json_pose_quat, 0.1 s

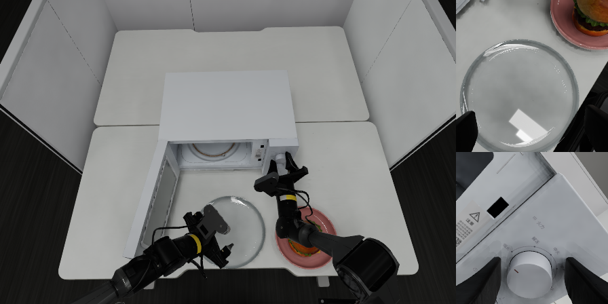R 443 -146 194, 99 -1 -11, 7 -70 71, 53. L 217 53 204, 35 -46 -82, -80 -61 0, 89. Camera 58 17 995, 46 1 -89, -2 -100 -2
{"right": {"position": [0.443, -0.146, 0.194], "rotation": [0.264, 0.687, 0.287, 0.613], "gripper": 0.053}, "left": {"position": [0.217, 0.053, 0.204], "rotation": [0.134, 0.854, -0.424, 0.270], "gripper": 0.089}}

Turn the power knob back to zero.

{"right": {"position": [0.446, -0.148, 0.185], "rotation": [0.266, 0.693, 0.288, 0.606], "gripper": 0.052}, "left": {"gripper": 0.090}}
